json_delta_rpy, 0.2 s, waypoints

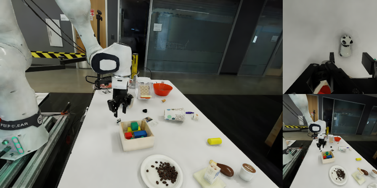R 370 117 70, 0 0 -100, 78 62 0, 53. Camera 351 -505 463, 18 90 -40, 98 -16 9

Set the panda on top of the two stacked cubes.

{"arm": {"position": {"x": 4.2, "y": 6.1, "z": -8.7}, "rotation": {"roll": 0.0, "pitch": 0.0, "yaw": -1.4}}}
